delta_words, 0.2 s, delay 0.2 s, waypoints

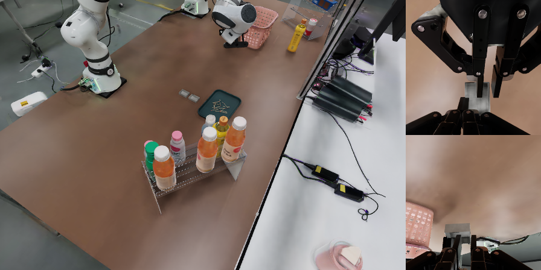R 183 656 1170, -7 68 73, -99 4 -13, 16. L 210 663 1206, 5 98 -19, -99 2 -13, 1. Camera 884, 5 81 59, 100 -6 0

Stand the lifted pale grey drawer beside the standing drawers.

R left 5 down 8 away 6 tipnear 1 open 1 L left 1 near 1 tipaway 0 close 1
